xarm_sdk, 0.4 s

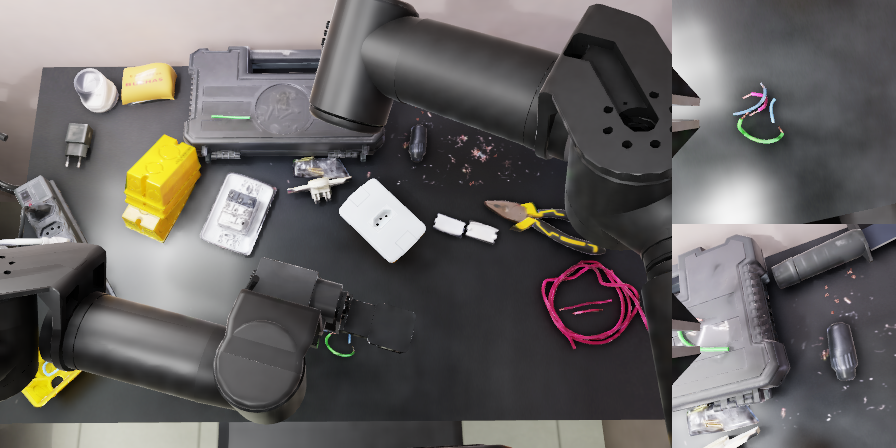R 563 -15 119, 24 9 -97, -94 27 -21, 12. L 246 43 77, 1 0 -100, -96 27 0, 11. Camera 150 6 862, 28 0 -96, -1 -100 0
right.set_servo_cartesian([562.8, -14.8, 118.9, -167.7, 8.7, -104.2])
right.set_gripper_position(93)
left.set_servo_cartesian([246.4, 43.3, 77.2, -179.7, 0.1, -105.9])
left.set_gripper_position(88)

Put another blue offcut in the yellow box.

right.set_servo_cartesian([561.5, -14.7, 118.2, -168.1, 8.7, -104.1])
right.set_gripper_position(98)
left.set_servo_cartesian([244.5, 36.1, 53.5, -180.2, -0.1, -107.8])
left.set_gripper_position(97)
